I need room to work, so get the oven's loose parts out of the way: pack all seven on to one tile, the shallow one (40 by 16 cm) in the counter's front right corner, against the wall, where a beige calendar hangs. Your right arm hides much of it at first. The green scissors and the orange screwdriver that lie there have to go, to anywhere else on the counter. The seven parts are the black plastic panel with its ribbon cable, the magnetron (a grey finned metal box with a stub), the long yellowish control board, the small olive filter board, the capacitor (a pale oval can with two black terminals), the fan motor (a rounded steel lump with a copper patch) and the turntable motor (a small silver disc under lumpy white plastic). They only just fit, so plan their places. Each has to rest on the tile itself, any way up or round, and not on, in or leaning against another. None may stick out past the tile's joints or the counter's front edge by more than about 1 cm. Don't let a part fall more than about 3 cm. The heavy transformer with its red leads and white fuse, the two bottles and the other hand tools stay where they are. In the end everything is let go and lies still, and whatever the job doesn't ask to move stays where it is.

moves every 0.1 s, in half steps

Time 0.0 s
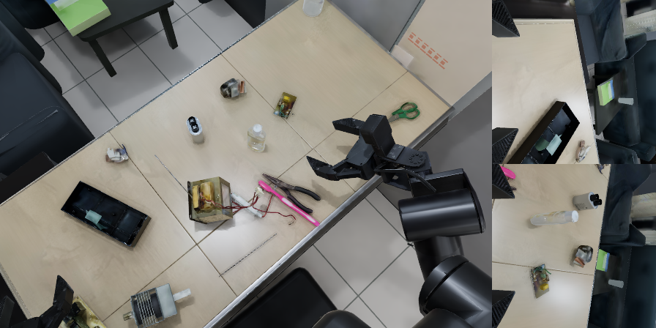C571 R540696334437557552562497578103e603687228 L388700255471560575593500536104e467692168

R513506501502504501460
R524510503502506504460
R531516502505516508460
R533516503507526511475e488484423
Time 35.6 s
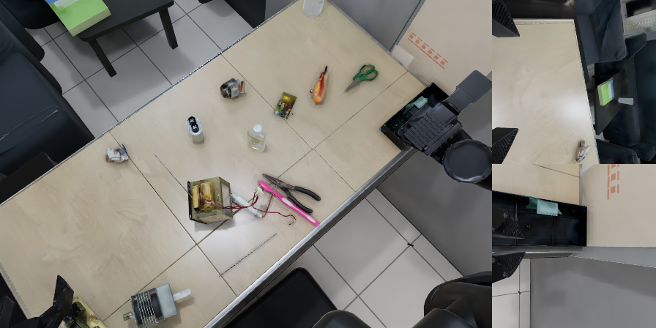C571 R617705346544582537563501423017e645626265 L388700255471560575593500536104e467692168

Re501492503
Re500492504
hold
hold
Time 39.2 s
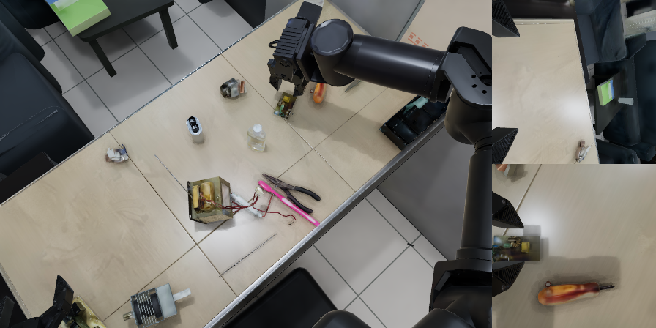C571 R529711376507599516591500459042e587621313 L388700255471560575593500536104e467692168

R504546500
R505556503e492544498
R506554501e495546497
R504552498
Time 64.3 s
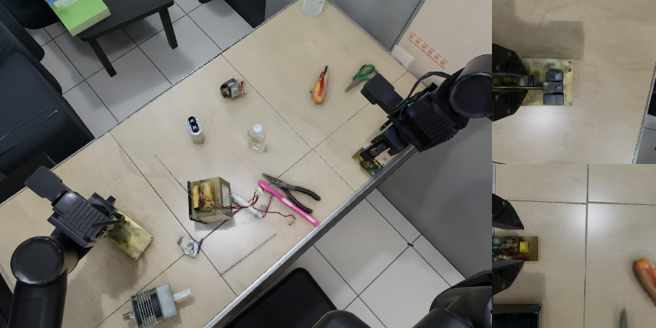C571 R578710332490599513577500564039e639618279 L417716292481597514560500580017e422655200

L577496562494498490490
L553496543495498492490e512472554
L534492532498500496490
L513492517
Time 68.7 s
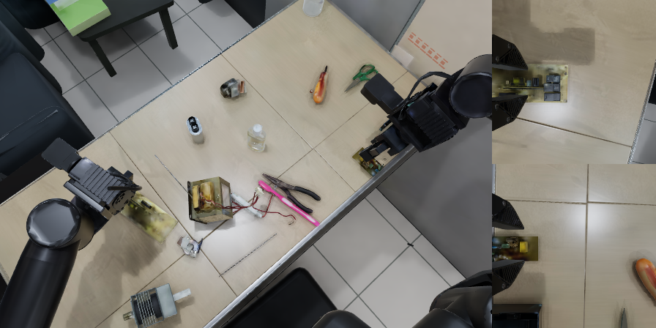C571 R578709331490599512576500564039e639618279 L427709300486598511559499581032e420640209

R500474500 L485494475
R498450503503500502500 L466490452
R500436504505498503500 L457488435e461466440
R492420505507498504500 L445484421e457456423
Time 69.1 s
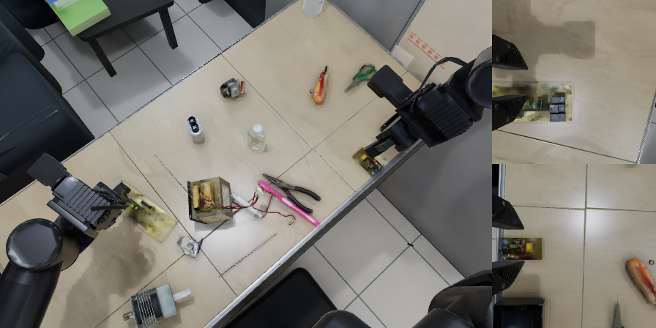C571 R578699331489598513576500565039e639617278 L422707290487599511559499581032e414637200

R487410502506498506500 L431474413
R463418496506496506500 L431474408
R438428491509496505500 L436480408
R409462476507494504500 L435478410
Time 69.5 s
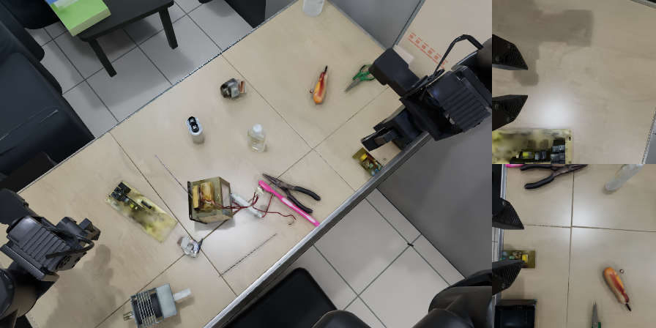C571 R568683329484597518575500566039e638615279 L409703272486598511559500580032e409631182

R393490469506494506500 L436476411e488464414
R386504460504494505500 L437476409e494464415
R388506461504494505500 L434474407
R387508459504492505500 L443478420
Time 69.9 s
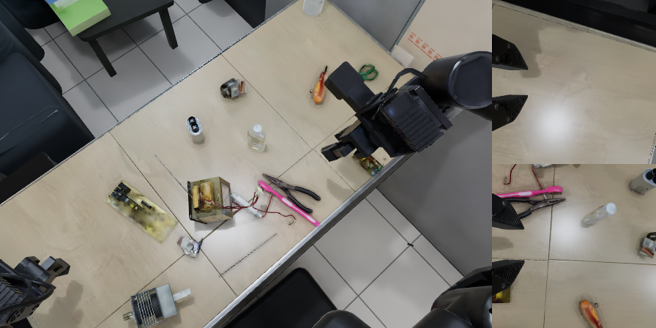C571 R545682323480595522573500568039e632616288 L397699254486598510559500580032e408626166

R386506458504492505500 L450482431
R384506457504492505500 L466486452
R386508458504494505500 L474490466
R386508458504494505500 L488494486
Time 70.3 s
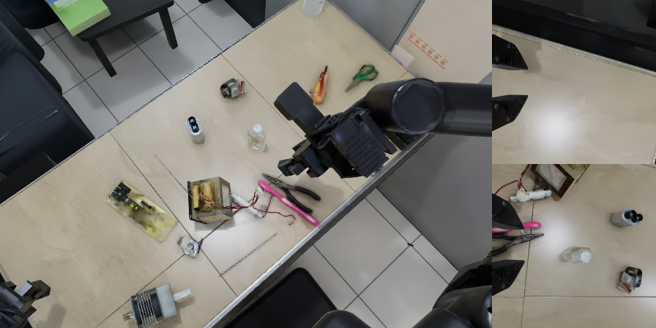C571 R521683316475594525571500570039e618618300 L391697245486598510559500581032e409624158

R386506458504492505500 L493496496
R386506458504492505500
R386506458504494505500
R387508459504494505500e391492538
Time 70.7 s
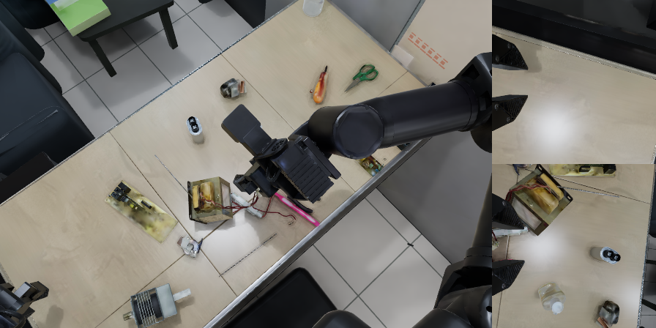C571 R497684308471591528569500572039e598621310 L391697245486598510559500581032e409624158

R386508460504492505500e389484530
R388502466507494504500
R384502464506494506500
R384504461506494506500 Le499488502
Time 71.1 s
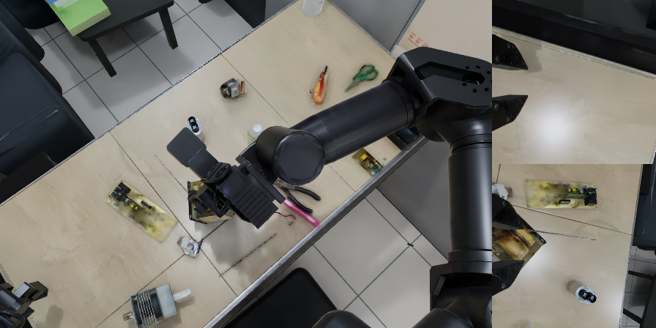C571 R474684301465589531566500575039e575620314 L391697245486598511559500581032e409623158

R387506463506496506500e385478494 Le499488502
R388508461504494505500e388470485 L498496499
R388504469507494504500
R392524478506496506500 L501504498
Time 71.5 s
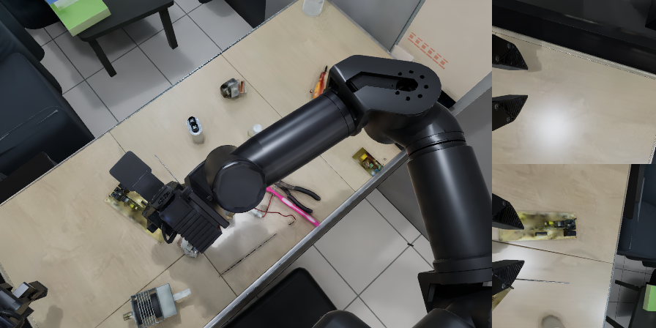C571 R450685295461586533564500577039e553617311 L391696245486598511559500581032e409622157

R401544483505496508500
R428572497504496505500e436524474
R447584508503496502500e453530477
R468580518503498502500
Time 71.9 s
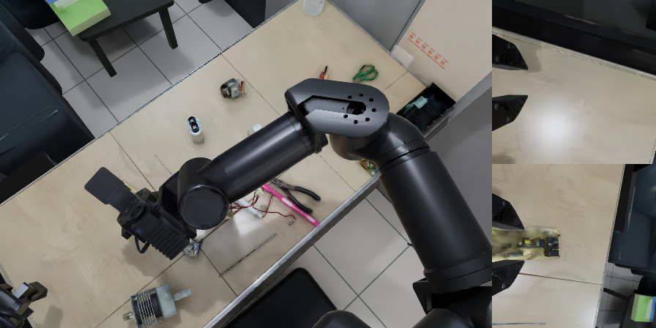C571 R435698296455583534561500579039e541622306 L391696244486598511559500581032e409622157

R478572513
R489554507500500500500
R491538504502498501500
R495520501
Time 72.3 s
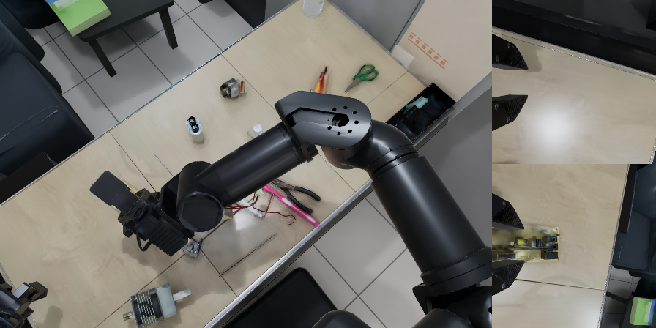C571 R432707298454582535561500580039e538627305 L391696244486598511559500581032e409622157

R501510498
hold
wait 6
R493510503
R487520506
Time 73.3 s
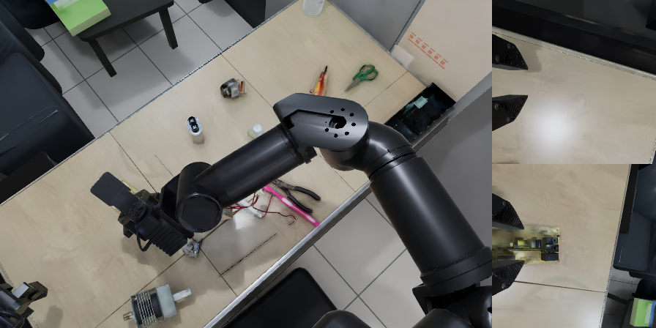C571 R431709298454582535560500580039e538628304 L391696245486598511559500581032e409622157

R484534511
R483542513
R488542512
R491536511
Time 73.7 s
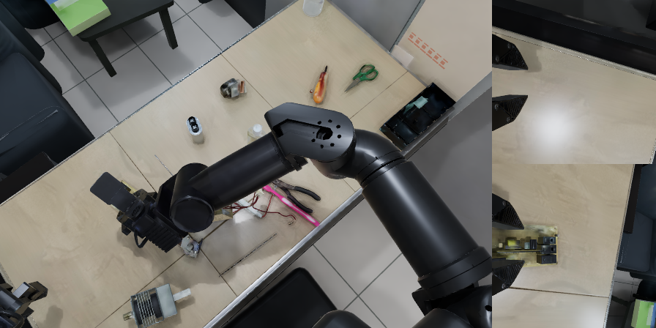C571 R428716300454582535560500580039e535631301 L391696245486598511559500581032e409622157

R493526508
R497518505e500524493
R499508502e502520497
hold
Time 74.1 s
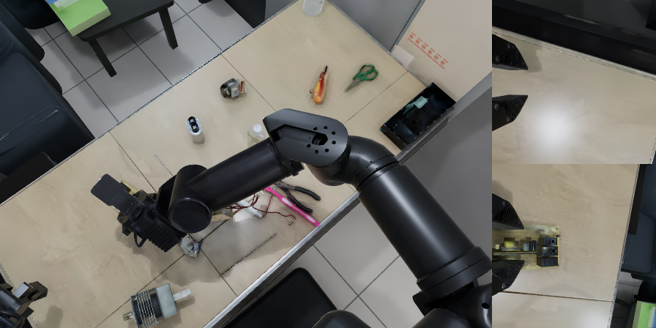C571 R427720300454582534560500580039e534635300 L391696245486598511559500581032e409622157

R500498504
R501500505
hold
hold
hold
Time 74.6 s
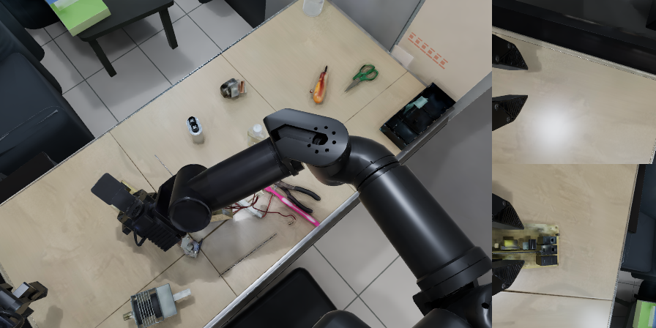C571 R427720301454582535560500580039e534635300 L391696245486598511559500581032e409622157

R500498500500500500461
R500500500500500500461
R500500500500500500472
R500500500500500500484
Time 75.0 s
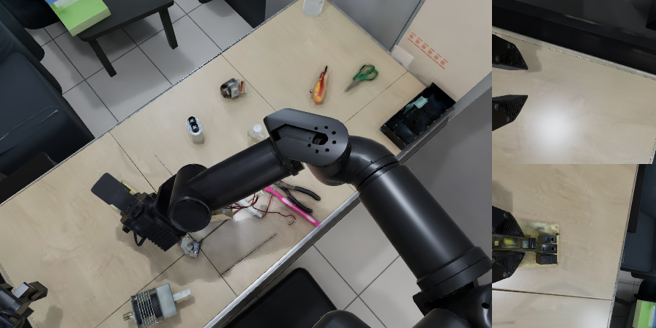C571 R427720301454582535560500580017e534635300 L391696245486598511559500581032e409622157

R500500500500500500484
R500500500500500500484
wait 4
R500486500
R500474500
R497448501
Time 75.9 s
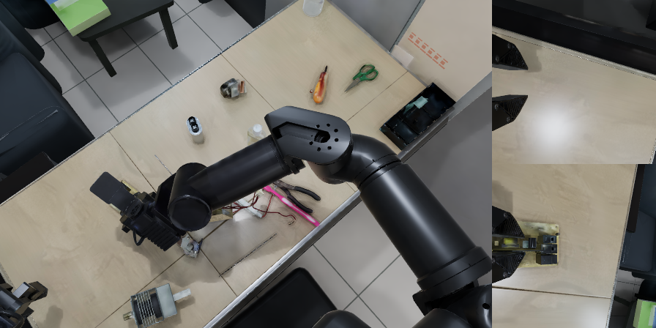C571 R428717301455582534560500580017e534633301 L391696245486598511559500581032e409622157

R496430502
R493412503502504501490
R493404503502508501490
R493400500501506503490e505470508
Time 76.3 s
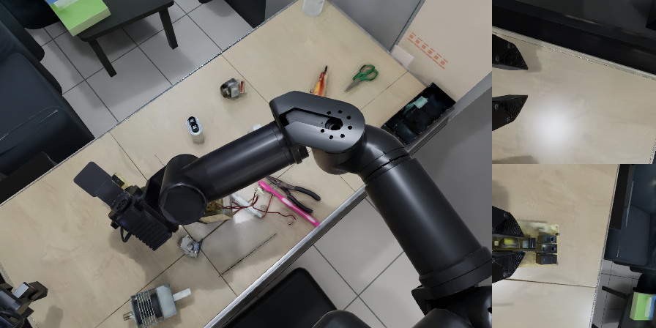C571 R428701301457582537563499577017e535626303 L391696245486598511559500581032e409622157

R495400501501506503490e506470506
R495402501498508503490
R493400500501508503490
R505402508501508503490
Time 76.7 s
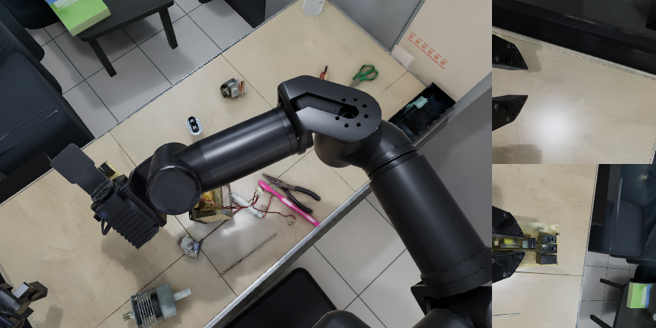C571 R428682301459583538568500573017e536619304 L391696245486598511559500581032e409622157

R515402509501508503490
R551428528502510501490
R580454538502510504490e575458535
R598490547501512503490e592468536
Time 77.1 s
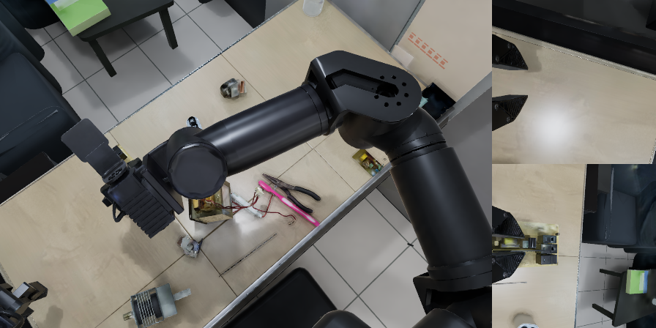C571 R440670307461582542573501568017e547613309 L391696245486598511559500581032e409622157

R605506551503512499490
R609518548501514498490
R605518546500516500490
R606522544500516500490e593486511
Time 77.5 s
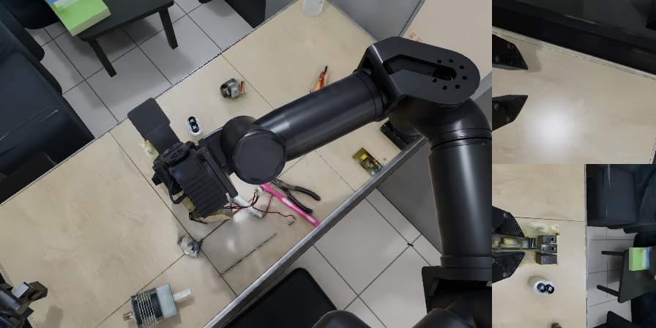C571 R462674317466582546580500560017e566613314 L391696245486598511559500581032e409622157

R607522547500516500490e595480505
R608516550501518498490
R606516549500520500490
R605518546500520500490
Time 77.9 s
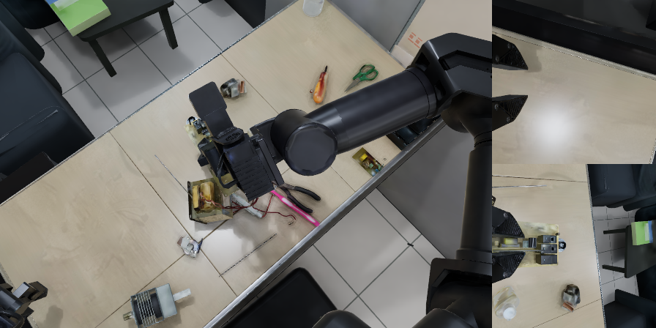C571 R484677327472582550587500549017e585612313 L391696245486598511559500581032e409622157

R607520547500522500490e589498483
R608520545500524500490e586496477
R607514547502524501490
R607516547500524500490
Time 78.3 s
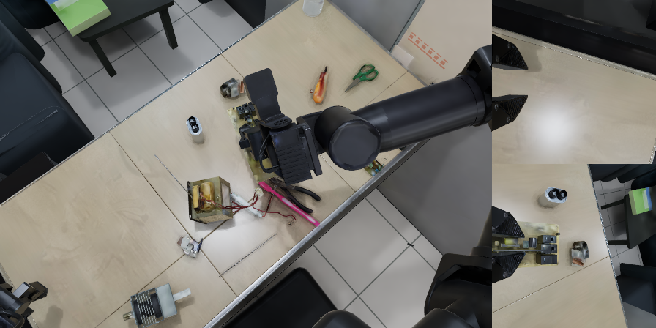C571 R506682337481582554594500533017e603613308 L391696245486598511559500581032e409622157

R607520547500526500490
R607518547500528500490
R606520544498528499490
R607520547500530500490
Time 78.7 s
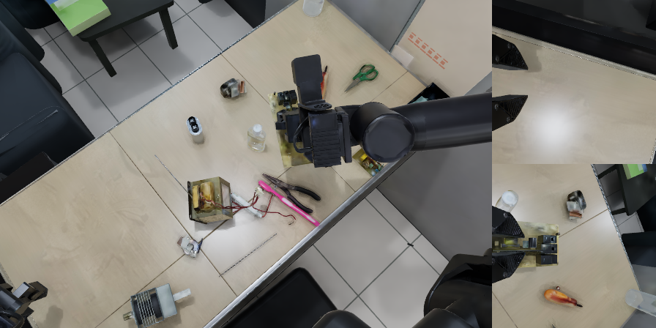C571 R528685346492582557599500514017e618616301 L391696245486598511559500581032e409622157

R608522545500532500490
R610522546500532500490
R609520548500532500490
R607520547500534500490
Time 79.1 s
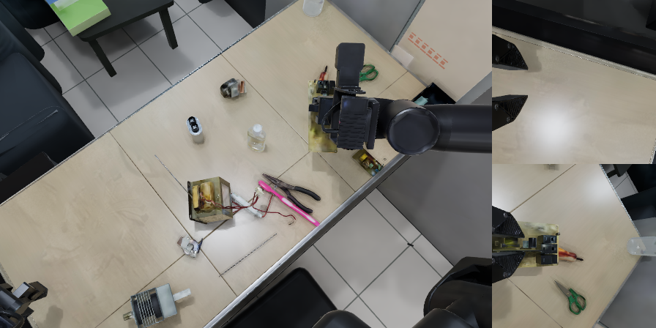C571 R550689356505582557600500491017e627619293 L391696245486598511559500581032e409622157

R607520547500536500490
R608522545500536500490
R610522546500536500490
R610520546498538499490
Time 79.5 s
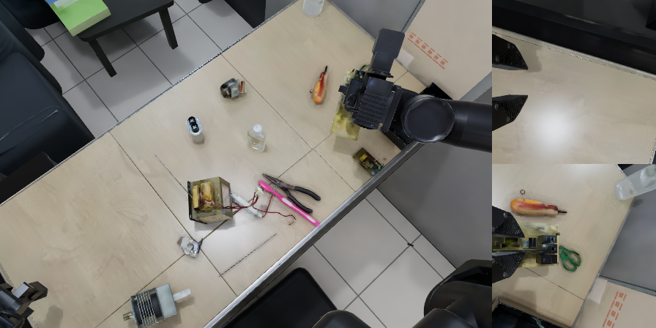C571 R572693366520582554594500465017e632621288 L391696245486598511559500581032e409622157

R608520545500538500490
R608520545500538500490
R609522544500538500490
R607522547501538498490
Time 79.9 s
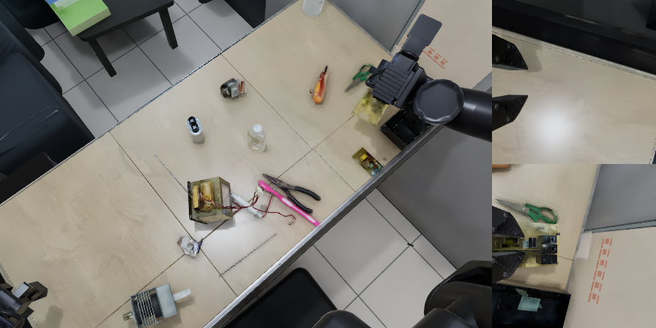C571 R595698375534582546580500441017e632621288 L391696245486598511559500581032e409622157

R603526545500538500490
R579534535500532500490
R559542526501526498490
R528540512499516497490
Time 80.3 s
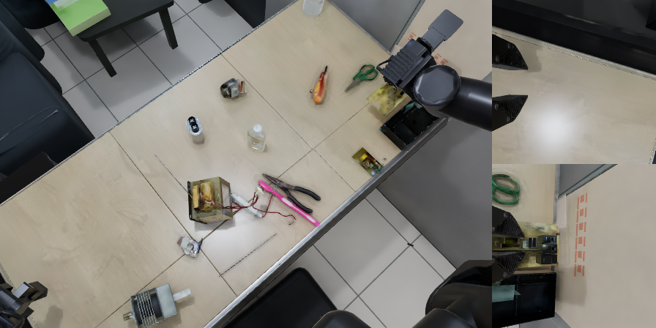C571 R610705382543582538565501424017e629621291 L391696245486598511559500581032e409622157

R511532504498512499490
R501518503
R502504501
hold
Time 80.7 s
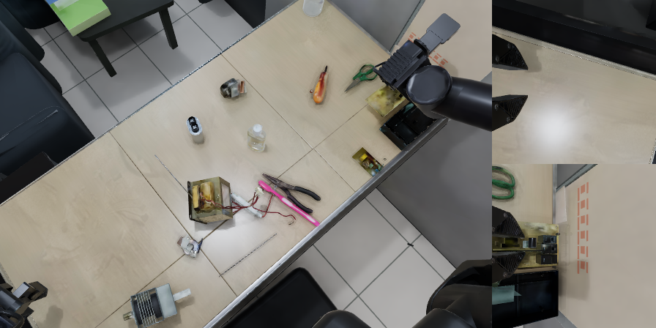C571 R611708382545582536563500422017e626621294 L391696245486598511559500581032e409622157

hold
R504510505
R511518509
R510532506
R507540504
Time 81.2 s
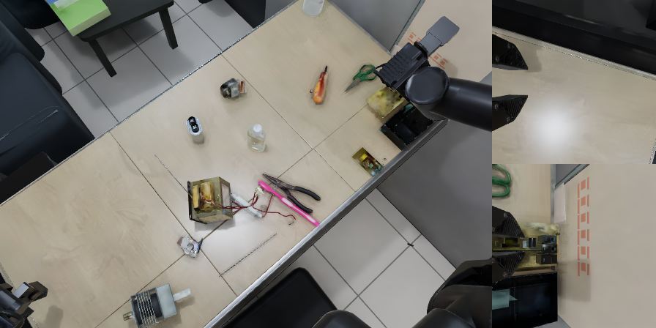C571 R612712383544582536562501422017e625622295 L391696245486598511559500581032e409622157

R503540499
R503534499
R500526500
R500518500
